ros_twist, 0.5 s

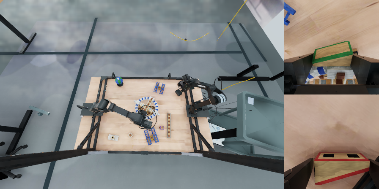R 212 -377 26, 14 9 -99, 55 -84 0, 70. L -99 32 80, 25 -12 -96, 48 88 1, 63. Camera -290 22 1046, 41 1 -91, 2 -100 0

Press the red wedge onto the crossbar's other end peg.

right_twist: {linear: {x: -0.001, y: 0.000, z: -0.004}, angular: {x: 0.00, y: -0.02, z: -0.02}}
right_gripper: {position: 0.030}
left_twist: {linear: {x: 0.000, y: 0.000, z: 0.000}, angular: {x: 0.00, y: 0.00, z: 0.00}}
left_gripper: {position: 0.022}
